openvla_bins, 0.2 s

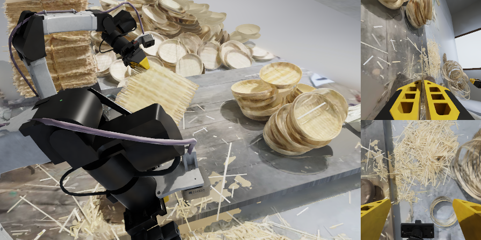R -19 165 527, 45 65 61, 23 57 -79, 94. L -119 -185 1118, 75 66 -12, 12 -30 -95, 2. Camera 738, 0 -82 -57

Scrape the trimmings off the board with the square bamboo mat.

128 128 128 128 128 128 255 120 108 158 162 121 113 0
